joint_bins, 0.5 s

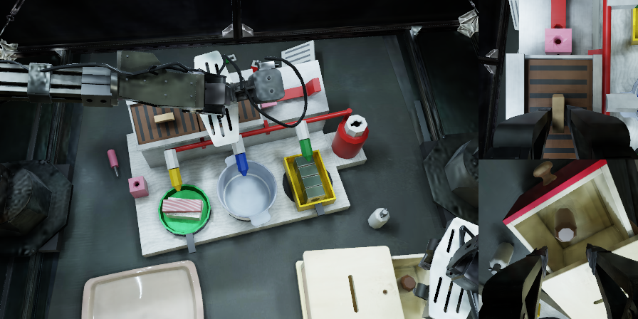R joints 46 -11 33 0 67 -103, -201 -271 129, 1 0 -100, -87 49 -1, 36. L joints 4 11 4 29 63 -15, 127 34 171, 45 -20 -87, -89 -17 -42, 12. Camera -283 18 805, 42 0 -91, -5 -100 -2

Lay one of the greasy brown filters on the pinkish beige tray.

128 128 128 128 128 128 145 137 126 124 126 131 135 0
